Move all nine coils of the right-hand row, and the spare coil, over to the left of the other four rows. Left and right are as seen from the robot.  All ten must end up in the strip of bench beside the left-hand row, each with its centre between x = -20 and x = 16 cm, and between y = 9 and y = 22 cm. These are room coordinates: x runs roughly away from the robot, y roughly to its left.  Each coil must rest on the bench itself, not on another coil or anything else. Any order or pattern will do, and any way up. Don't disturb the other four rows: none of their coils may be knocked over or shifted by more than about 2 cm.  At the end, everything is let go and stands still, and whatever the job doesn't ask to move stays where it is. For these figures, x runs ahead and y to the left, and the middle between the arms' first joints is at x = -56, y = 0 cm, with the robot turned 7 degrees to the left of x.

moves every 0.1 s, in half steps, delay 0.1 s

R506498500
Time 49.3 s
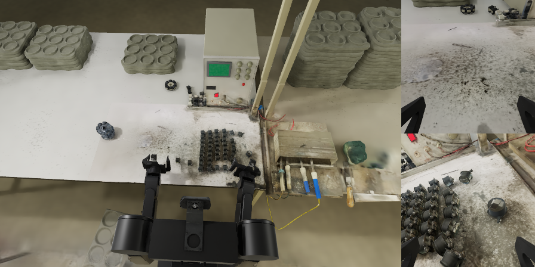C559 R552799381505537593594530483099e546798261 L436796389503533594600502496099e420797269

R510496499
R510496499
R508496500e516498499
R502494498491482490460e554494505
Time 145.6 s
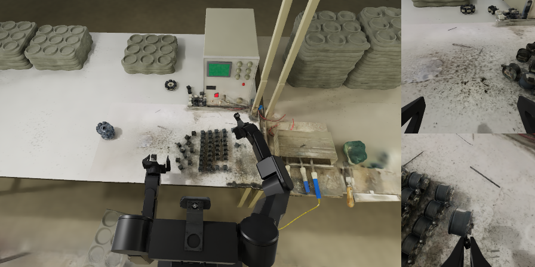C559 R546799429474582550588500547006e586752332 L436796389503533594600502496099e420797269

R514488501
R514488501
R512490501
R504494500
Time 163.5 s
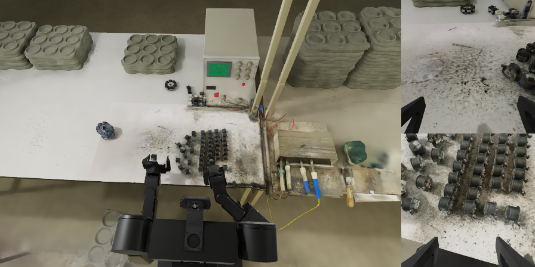C559 R507789362488576564598499520059e569790295 L436796389503533594600502496099e420797269

hold
hold
hold
hold
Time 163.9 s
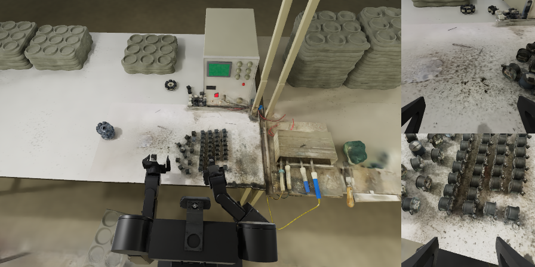C559 R507789362488576564598499519059e569790295 L436796389503533594600502496099e420797269

hold
hold
hold
hold
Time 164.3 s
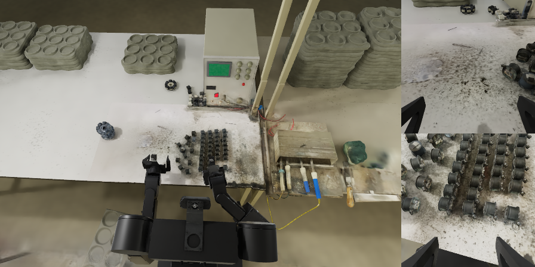C559 R507789362488576564598499519059e569790295 L436796389503533594600502496099e420797269

done
